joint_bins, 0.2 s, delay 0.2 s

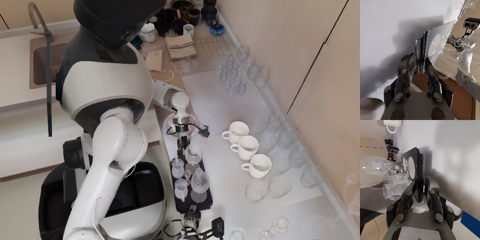R joints -135 -47 122 -94 25 -31 70, 193 -363 37, 42 79 -45, -4 -48 -87, 21. L joints 76 -80 -44 -98 16 26 -57, 226 -134 29, -11 -81 -58, -1 -58 81, 22. Camera 54 -662 1083, 16 56 -81, 96 -27 0

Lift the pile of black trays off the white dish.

128 132 124 133 130 123 125 0 127 125 129 133 129 126 129 0
